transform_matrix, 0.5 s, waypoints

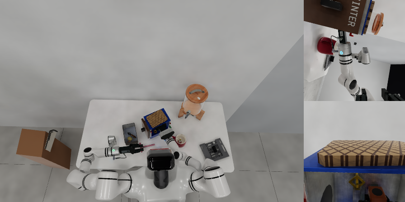R 469 -16 93, 87 37 -33, 40 -92 0, 30. L 227 103 249, 10 -100 1, 25 3 97, 37. Camera -93 44 1396, 50 -1 -87, -3 -100 0
right matrix: 0.302 0.397 0.867 0.469 0.131 -0.918 0.375 -0.016 0.944 0.000 -0.329 0.093; gripper: 0.030
left matrix: 0.963 0.252 0.096 0.227 0.091 0.033 -0.995 0.103 -0.254 0.967 0.009 0.249; gripper: 0.037

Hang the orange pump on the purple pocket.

right matrix: 0.309 0.400 0.863 0.468 0.140 -0.916 0.375 -0.017 0.941 0.005 -0.339 0.083; gripper: 0.000
left matrix: 0.963 0.251 0.096 0.227 0.091 0.030 -0.995 0.103 -0.253 0.967 0.006 0.250; gripper: 0.038
